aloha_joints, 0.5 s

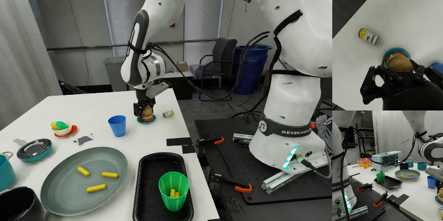R joints -23 34 -14 -123 20 156 -17, 429 -351 18, 0 0 -100, 58 81 0, 88. Camera 365 380 449, -5 -88 -48, -100 8 -4
[-0.405, 0.593, -0.246, -2.153, 0.353, 2.714, -0.304, 1.00]

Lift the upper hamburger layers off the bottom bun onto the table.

[-0.405, 0.584, -0.248, -2.156, 0.349, 2.711, -0.304, 0.83]
